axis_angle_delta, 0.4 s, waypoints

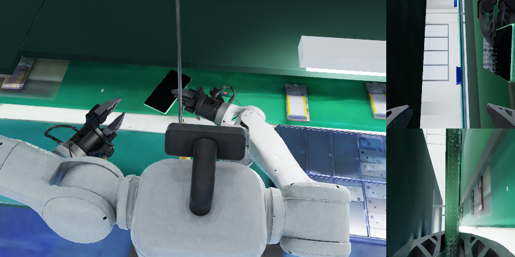R 482 117 152, 40 92 0, 0 0 -100, 8. L 348 250 240, 87 -50 1, 1 -1 -100, 59. Camera -246 -12 1044, 56 5 -83, 10 -100 0

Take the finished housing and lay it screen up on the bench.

right position: 0.0 0.0 0.0; rotation: -0.51 0.80 -0.31 0.1; gripper: 0.0
left position: -2.3 2.1 2.9; rotation: 0.57 0.82 0.07 0.7; gripper: 6.0
